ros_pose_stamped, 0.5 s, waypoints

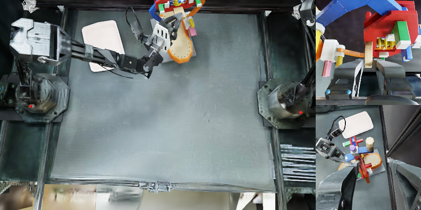R 327 -92 417, 1 71 -71, 100 -4 -3, 50. L 238 -47 216, 87 -50 2, -1 2 100, 14. Camera -284 22 937, 28 0 -96, 2 -100 1
right_pose: {position: {x: 0.3269, y: -0.0915, z: 0.4168}, orientation: {x: -0.671, y: -0.634, z: -0.269, w: 0.274}}
right_gripper: {position: 0.0496}
left_pose: {position: {x: 0.2378, y: -0.0472, z: 0.2155}, orientation: {x: 0.605, y: 0.352, z: 0.355, w: 0.620}}
left_gripper: {position: 0.0140}

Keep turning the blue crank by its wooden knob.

right_pose: {position: {x: 0.3243, y: -0.0764, z: 0.4129}, orientation: {x: -0.665, y: -0.643, z: -0.270, w: 0.267}}
left_gripper: {position: 0.0000}
